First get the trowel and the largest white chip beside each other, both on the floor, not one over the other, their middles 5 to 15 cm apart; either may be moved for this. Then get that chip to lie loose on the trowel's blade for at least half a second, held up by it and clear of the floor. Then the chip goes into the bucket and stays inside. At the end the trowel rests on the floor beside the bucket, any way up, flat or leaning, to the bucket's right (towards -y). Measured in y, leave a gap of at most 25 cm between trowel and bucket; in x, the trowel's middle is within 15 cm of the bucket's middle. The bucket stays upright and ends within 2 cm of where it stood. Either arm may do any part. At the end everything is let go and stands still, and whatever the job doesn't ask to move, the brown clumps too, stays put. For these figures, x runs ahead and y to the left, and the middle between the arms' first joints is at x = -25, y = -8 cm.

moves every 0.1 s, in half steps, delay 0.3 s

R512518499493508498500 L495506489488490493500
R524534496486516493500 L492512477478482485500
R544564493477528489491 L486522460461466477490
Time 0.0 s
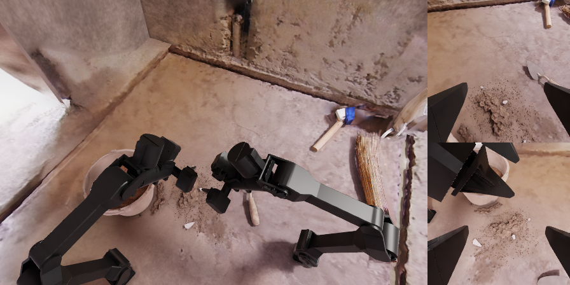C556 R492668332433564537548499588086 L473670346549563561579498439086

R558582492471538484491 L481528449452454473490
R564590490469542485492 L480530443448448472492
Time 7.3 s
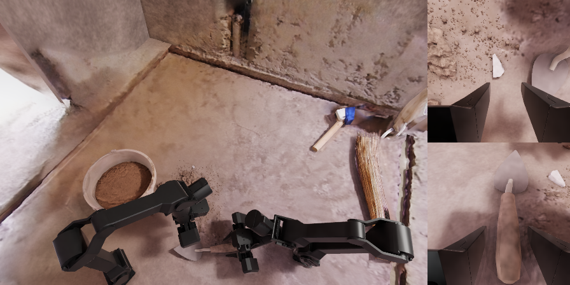C556 R503733295423562490488500599046 L471723314505600499532498405034

hold
hold
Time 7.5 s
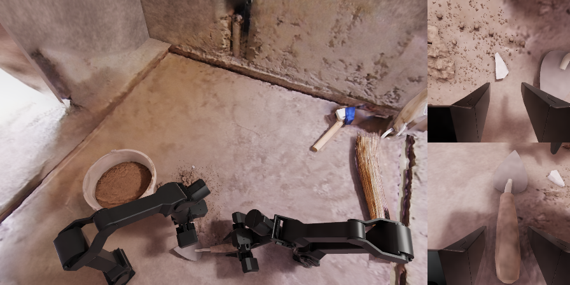C556 R503733295422562490488501599046 L469727315505600499531498405034

hold
hold
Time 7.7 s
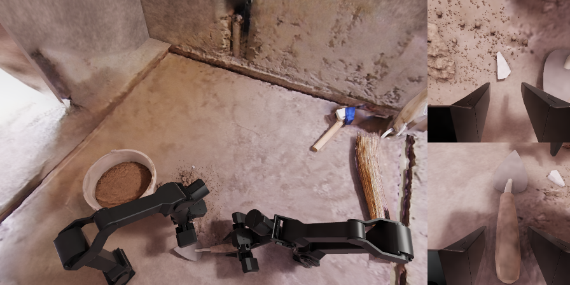C556 R503733295423562490488501599046 L469728315505600499530498405034

hold
hold
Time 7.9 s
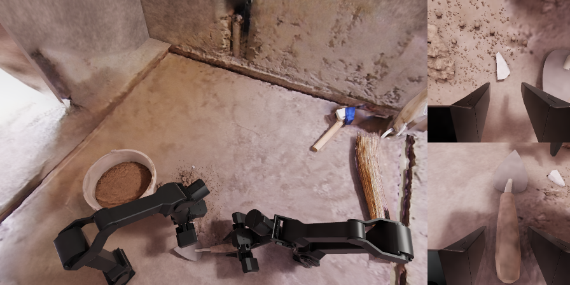C556 R503733295423562490488501599046 L469728315505600499530498405034

R500504502 L505512503
R498508500 L509526504
R500512502 L507534502
R500510500 L507534502
R500506500 L504528501
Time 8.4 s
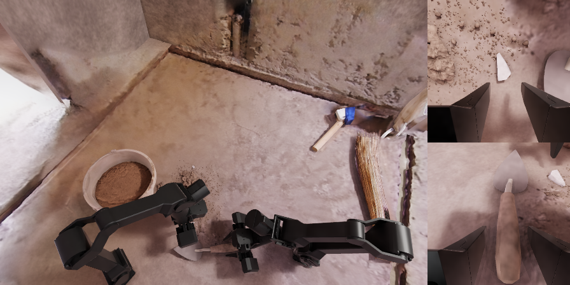C556 R503733295422562490488501599046 L469728315505600499530498405034

L502522500
L500518500
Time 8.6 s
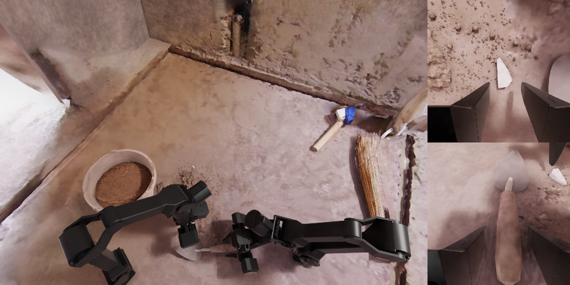C556 R503734295422562490488501599046 L470732315505600499530498405034

L500514500
L500506500498498500466
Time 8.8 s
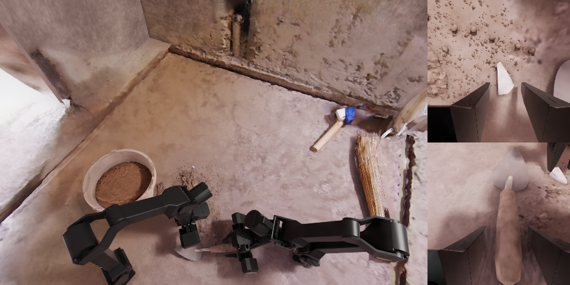C556 R503734295422562490488501599046 L471735315505600499530498405034

L498502500498498500466
L502500500500500500481
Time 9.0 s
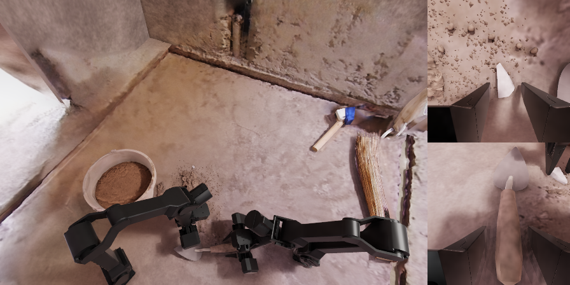C556 R503734295422562490488501599046 L471737315505600499530498405034

L500500498500502500485
L502500500500500500485
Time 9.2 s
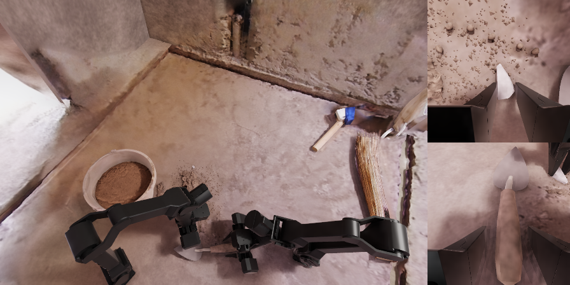C556 R503734295422562490488501599046 L471737315504600499530498405020

L500500500500500500485
hold
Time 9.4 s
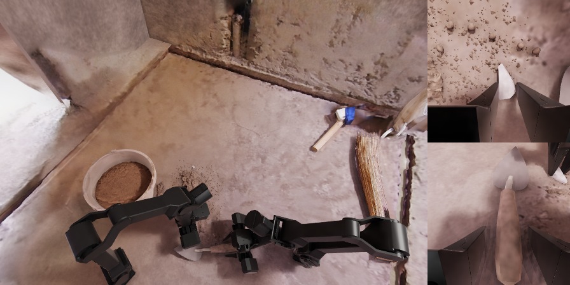C556 R503734295422562490488501599046 L471737315504600499531498405016

hold
hold
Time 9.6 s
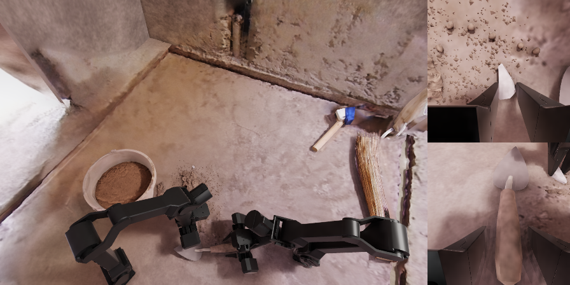C556 R503734295422562490488501599046 L471737315504600499531498405016

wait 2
R500500500500500500460 L500482498
R500498500502500501460 L499464494
R502500500500500500470 L499456480
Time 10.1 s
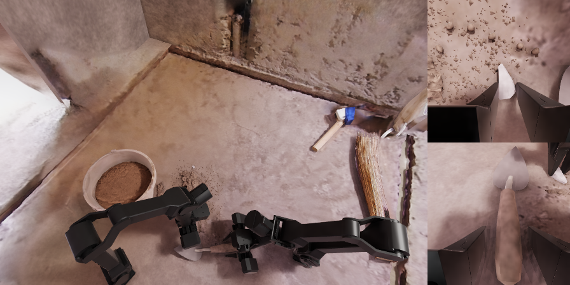C556 R503734295422562490488501599046 L471737315504600499531498405016

R500502500500500500478 L498454467
R498500500500500500478 L498462451
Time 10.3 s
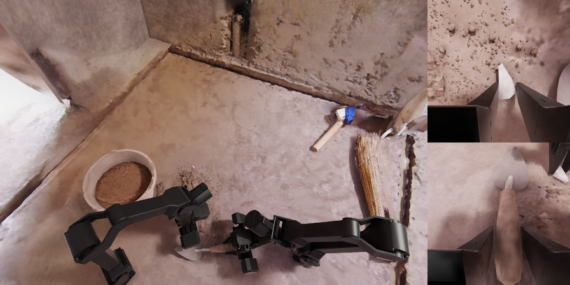C556 R503734295422562490488501599030 L471736315505600499531498405016

R500500500500500500478 L496470441
R500490502501500496490 L494492435
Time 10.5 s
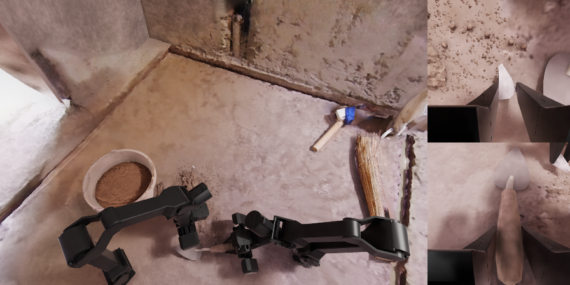C556 R503734295422562490488500599023 L470732314504600499530498405016

R500486500499500488490 L495508437
R498478499500500482490 L495522448
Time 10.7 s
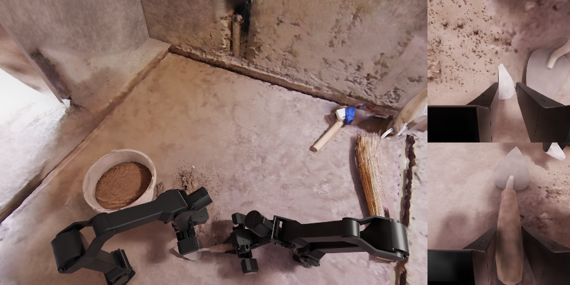C556 R503734295422562490488500599023 L470727307504600499530498405016

R496472501500500482490 L498526457
R496474501500500484490 L498526476
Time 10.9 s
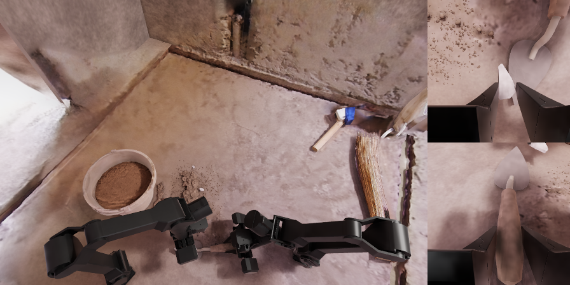C556 R503734295424564490488501599023 L470726301504600499530498405016

R496478501501500485490 L500526490
R498488500500500492490 L500516498
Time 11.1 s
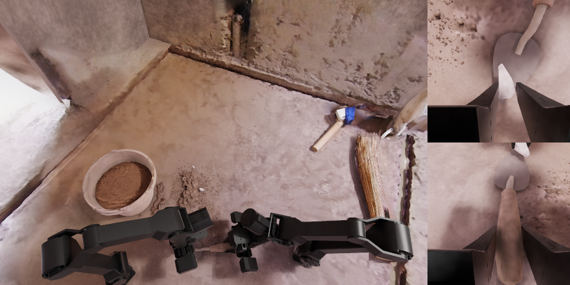C556 R503732295429569490488502599023 L469728296504600499530498405016

R498496500 L498506500
hold
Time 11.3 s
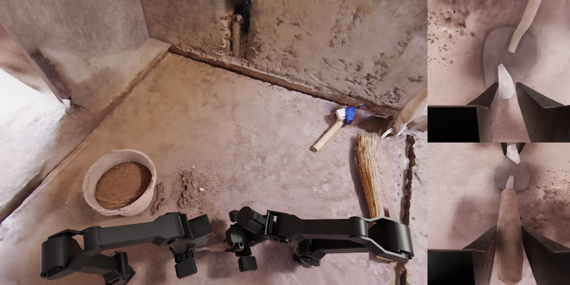C556 R503729295433573490489503599023 L469731294504600499531498405016

hold
hold
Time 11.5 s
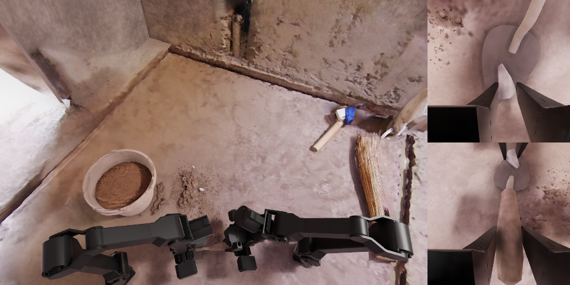C556 R503728295435575490489503599023 L469732294504600499530498405016

hold
L500500500500500500518
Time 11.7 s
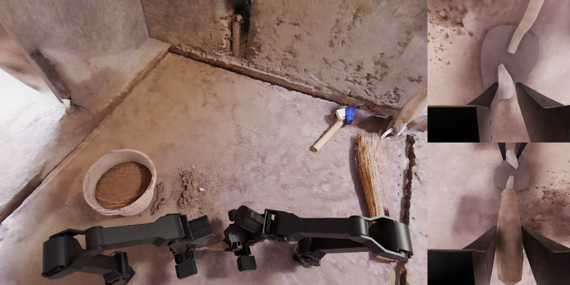C556 R503728296435575490489503599023 L469732294504600499531498405016

L500500500498500500518
L500500500500500500517
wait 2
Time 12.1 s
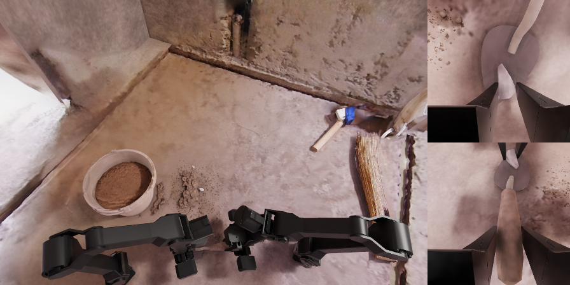C556 R503728296435575490489503599023 L469732294504600499531498405016

hold
hold
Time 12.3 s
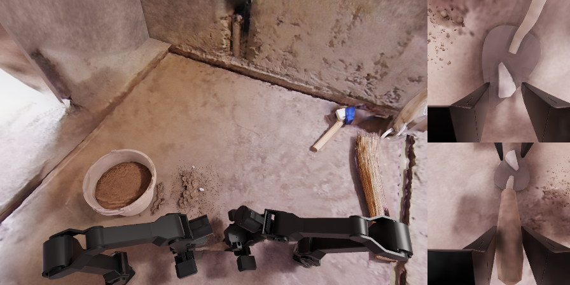C556 R503728296435575490489503599023 L469732294504600499530498405034

hold
hold
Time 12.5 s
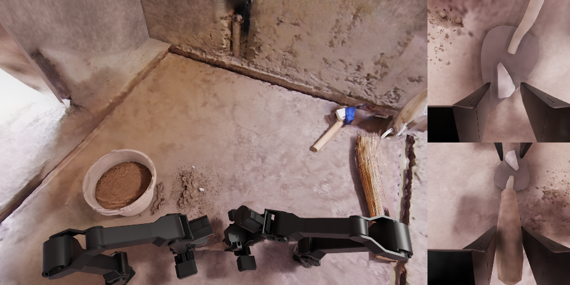C556 R503728295435575490489503599023 L469732294504600499530498405032

hold
L494472501501498498500
L489448505501494496500
L470424512506484484500
L451416518512474474500
R495480505 L431412527520462464500
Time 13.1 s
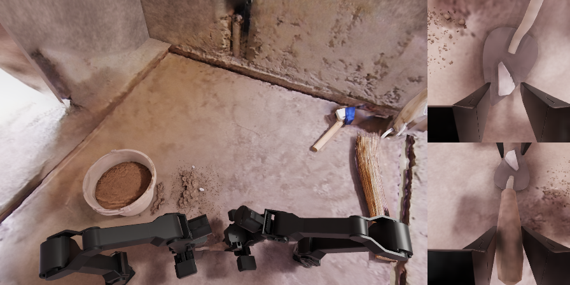C556 R503728295435575490489503599023 L469731294505600499531498405032

R489462513 L415412533523456461500
R480440519 L404416536525446467500
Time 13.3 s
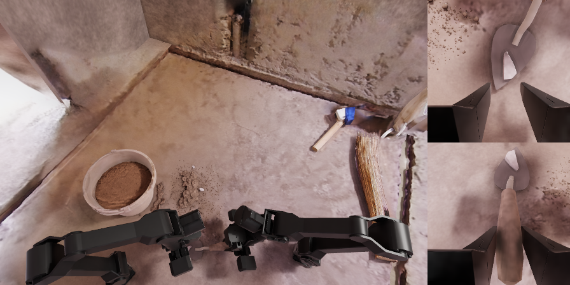C556 R503728295435575490489503599023 L466723295509600501535498406032

R475428525500504500490 L400420537522438474500
R470418528500506500490 L392430537515428486500
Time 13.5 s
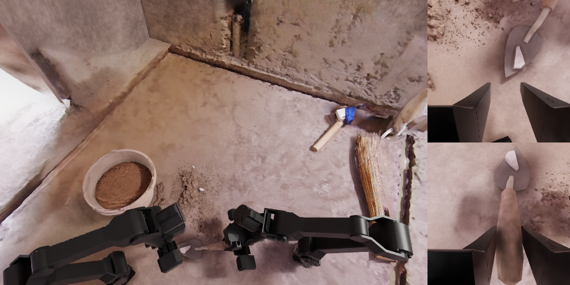C556 R502726296435575490489503599023 L458712298524596512550499414032

R466414531500506502490 L384438539509420494500
R461412534501508504490 L381444536504416499500
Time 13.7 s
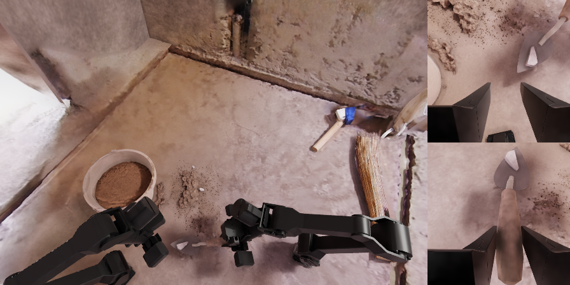C556 R500720298434575490489503599023 L448704302530592526566499425032

R461414534501508504490 L382446537502412500500
R454420538501510506490 L381448536500412500500
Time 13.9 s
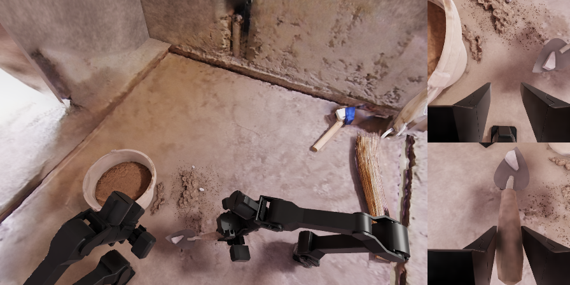C556 R496711301434575492491503600023 L436697306526589538584499446032

R447428546501510506490 L381446536500414500500
R441442554501510504490 L396452530498424500500
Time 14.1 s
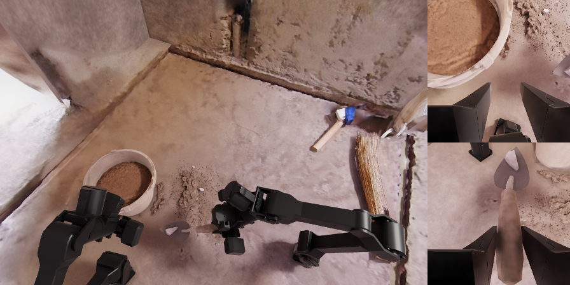C556 R492703305433574494494503600023 L424691309513588546596500473032

R438450559501510504490 L410458526500432500500
R433464562500510502490 L448478515500460500500
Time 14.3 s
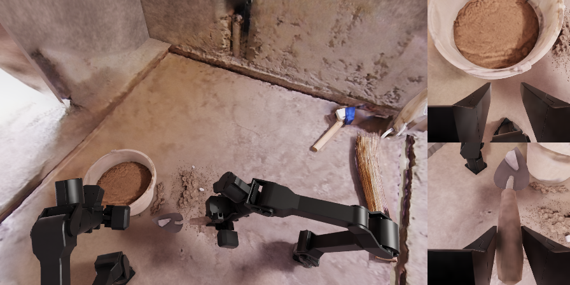C556 R487695309431573496497502600023 L413686313499588547600500503032

R431476564502508500490 L483494504500488500500
R432484566505506497490
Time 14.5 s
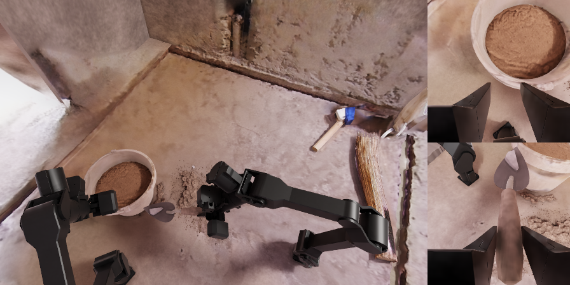C556 R481689314430572499500502600023 L403681316487589544596499529032

R434488568509502494490
R438490567512498491490
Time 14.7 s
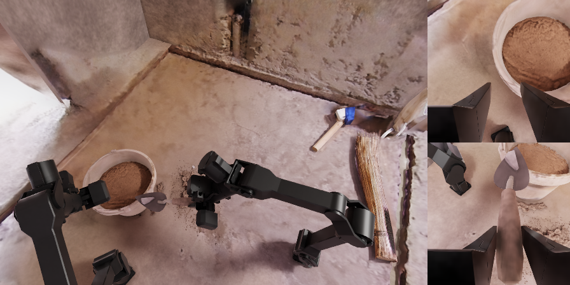C556 R474686321430571501503502600023 L398680317482589542591499541032

R442492564514496488490
R449494560515496486490
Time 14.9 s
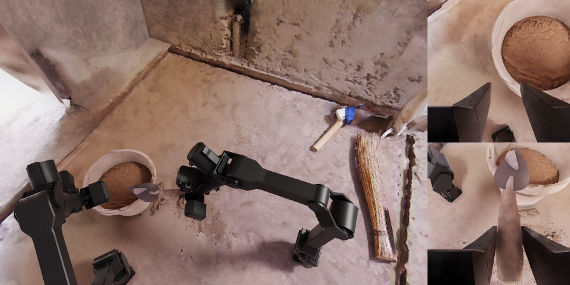C556 R469685326431572503505501600023 L398680317482589542592499540032

R452494555517494484490
R462494546515494486490
